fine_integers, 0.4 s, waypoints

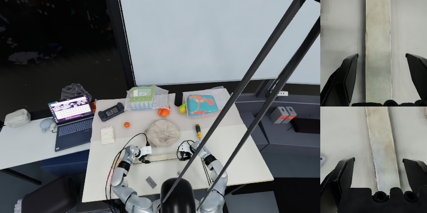R 333 -65 49, 0 58 -82, 100 -2 -1, 59. L 318 142 42, 5 -57 -82, -99 -12 2, 55. Camera -58 54 1034, 63 1 -77, 0 -100 -2
33252,-6517,4854,-18907,-18444,-5872,5936,31759,14170,4247,19871,-17604,6155,5538

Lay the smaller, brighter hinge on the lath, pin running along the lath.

32693,-12563,6765,-20589,-15405,-7962,6042,31952,14171,4471,19844,-17605,6235,5436
